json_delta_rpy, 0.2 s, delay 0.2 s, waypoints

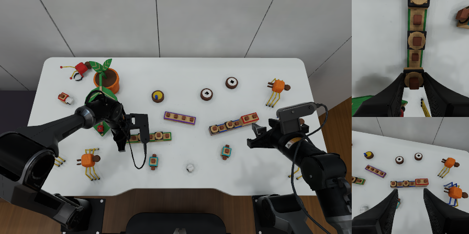R 219 -263 245, 68 16 -72, 24 -97 0, 45. L 258 174 62, 0 1 -100, -99 -10 0, 31. Camera -1 -1 854, 38 -1 -93, -2 -100 1

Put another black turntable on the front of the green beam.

{"right": {"position": {"x": 0.8, "y": 0.7, "z": 2.0}, "rotation": {"roll": 0.4, "pitch": -0.5, "yaw": 0.1}}, "left": {"position": {"x": -3.7, "y": 6.4, "z": -7.9}, "rotation": {"roll": -0.5, "pitch": 0.0, "yaw": -2.0}, "grip": 0.00}}
